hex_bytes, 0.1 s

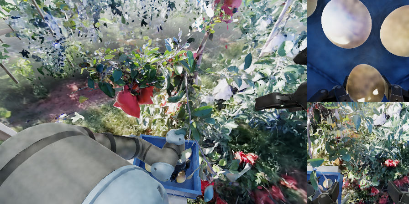R 332 310 251, 5 87 49, 99 0 -10, 88. L 97 797 191, 11 96 -25, 84 5 55, 61. Camera 1748, -4 73 69, 100 6 0

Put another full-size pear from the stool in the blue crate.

8008008008008008000008008008008008008004EC
